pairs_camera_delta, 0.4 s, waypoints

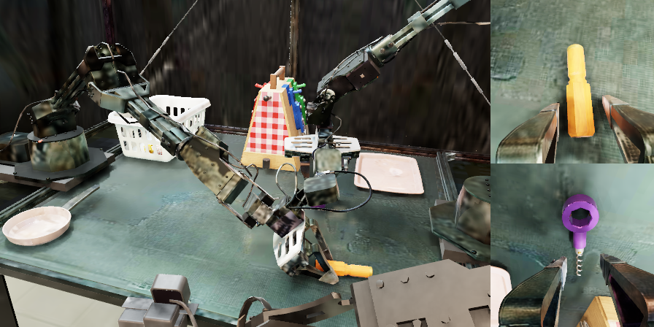R 156 33 885, 1 81 58, -100 -2 4, 31. L 134 167 662, 76 63 17, -12 39 -91, 39. Camera 432, 0 -92 -40

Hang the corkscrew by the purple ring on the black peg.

R: position x=+1 y=+19 z=+6 rotation rx=-0.1 ry=-0.1 rz=-0.1 grip=+1 | L: position x=+0 y=+1 z=+1 rotation rx=+0.0 ry=-0.1 rz=+0.1 grip=-39
